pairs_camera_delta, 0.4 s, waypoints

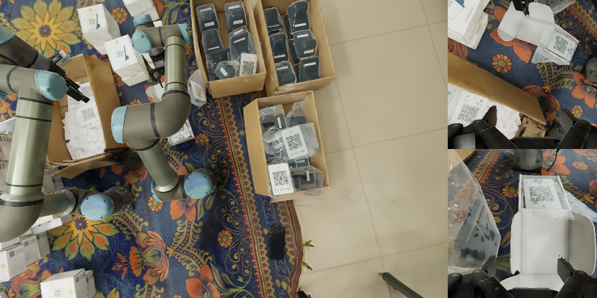R -270 -332 1152, 21 66 72, -94 33 -3, 87. L -560 -216 894, 22 29 93, 67 65 -36, 88. Camera 1240, 0 -7 -100

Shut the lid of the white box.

R: position x=+17 y=+11 z=+17 rotation rx=-0.2 ry=+0.0 rz=+0.1 grip=-47 | L: position x=+0 y=+0 z=+0 rotation rx=+0.0 ry=+0.0 rz=+0.0 grip=-1
